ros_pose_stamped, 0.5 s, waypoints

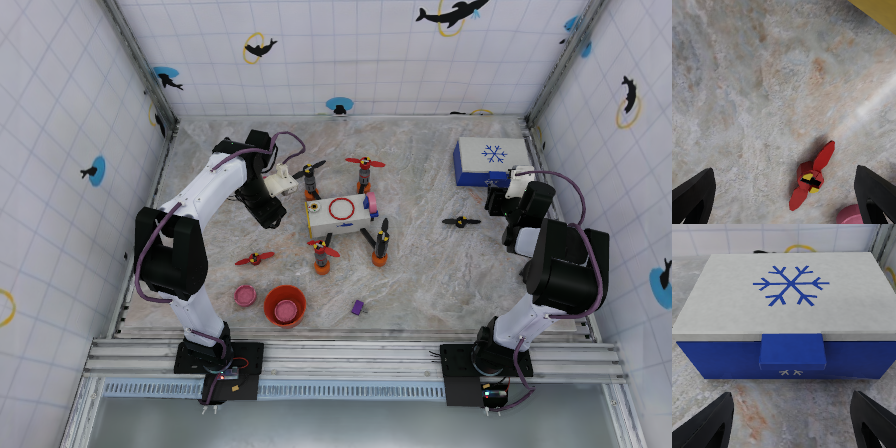R 421 -397 94, 90 -3 -43, -4 -100 0, 61. L 324 211 115, 6 -4 -100, -74 -67 -2, 74. Camera -172 14 950, 49 2 -87, 1 -100 -2
right_pose: {position: {x: 0.4211, y: -0.3967, z: 0.0938}, orientation: {x: 0.845, y: -0.017, z: 0.535, w: 0.008}}
right_gripper: {position: 0.0612}
left_pose: {position: {x: 0.3241, y: 0.2110, z: 0.1155}, orientation: {x: 0.914, y: -0.404, z: 0.037, w: 0.008}}
left_gripper: {position: 0.0737}

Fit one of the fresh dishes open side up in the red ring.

right_pose: {position: {x: 0.4208, y: -0.3966, z: 0.0932}, orientation: {x: 0.846, y: -0.017, z: 0.534, w: 0.008}}
right_gripper: {position: 0.0624}
left_pose: {position: {x: 0.4688, y: 0.2578, z: 0.0860}, orientation: {x: 0.921, y: -0.372, z: 0.107, w: 0.044}}
left_gripper: {position: 0.0810}
